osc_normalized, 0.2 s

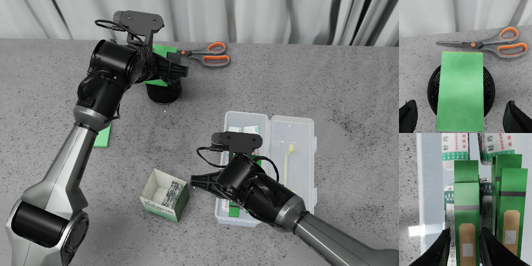R 290 -37 54, 31 -2 -95, -7 -100 0, 24. L 513 137 163, 66 -10 -75, -15 -99 0, 75. Camera 3 5 859, 45 4 -89, 4 -100 -2

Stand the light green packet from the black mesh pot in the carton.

[-0.001, -0.002, 0.040, 0.000, 0.000, 0.000, 0.53, 0.000, 0.000, 0.000, 0.000, 0.000, 0.000, -0.50]
